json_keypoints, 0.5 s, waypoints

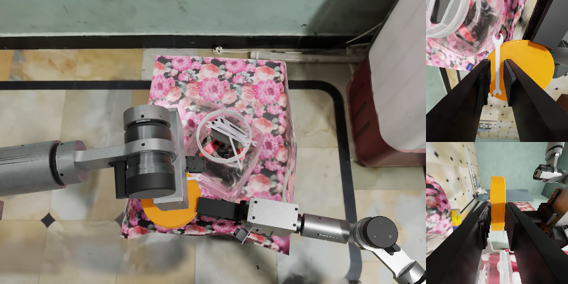R 340 -54 217, 17 98 -2, 1 1 100, 19. L 392 -6 244, 1 0 -100, -99 -10 -1, 17. Camera 240 -89 917, 31 3 -95, 1 -100 -3
{"right": {"points": [319.5, -172.5, 219.2, 340.1, -54.6, 197.6, 340.6, -54.0, 236.9]}, "left": {"points": [390.9, -5.2, 363.9, 373.1, -7.4, 243.7, 410.3, -3.6, 244.0]}}

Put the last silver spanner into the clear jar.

{"right": {"points": [319.5, -172.6, 218.5, 340.2, -54.7, 206.3, 340.5, -54.3, 226.3]}, "left": {"points": [390.7, -5.2, 356.1, 373.6, -7.1, 236.0, 409.5, -3.9, 236.2]}}
